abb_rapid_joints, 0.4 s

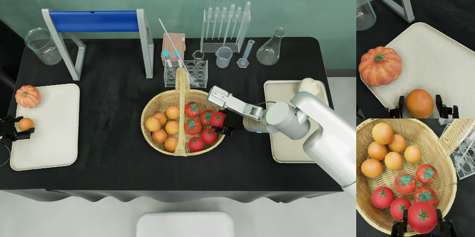R joints 49 55 -60 -108 35 50 32, 433 -108 109, 31 48 -82, 92 -38 12, 49. L joints -31 67 43 -43 -39 -7 -61, 431 546 32, 55 -45 -71, -63 -78 0, 57. Camera 153 -1 857, 35 3 -93, 3 -100 -2
T_ROB_R: MoveAbsJ [49.0,55.2,-60.3,-107.8,34.7,50.2,31.9], vmax, fine, tool0;
T_ROB_R: g_MoveTo 48.8;
T_ROB_L: MoveAbsJ [-31.0,66.6,42.9,-43.3,-39.4,-7.4,-61.5], vmax, fine, tool0;
T_ROB_L: g_MoveTo 56.9;

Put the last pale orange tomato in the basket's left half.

T_ROB_R: MoveAbsJ [56.0,49.8,-70.2,-103.7,25.6,51.9,37.8], vmax, fine, tool0;
T_ROB_R: g_MoveTo 62.2;
T_ROB_L: MoveAbsJ [-31.4,66.4,43.0,-42.6,-39.0,-7.5,-62.0], vmax, fine, tool0;
T_ROB_L: g_MoveTo 3.9;
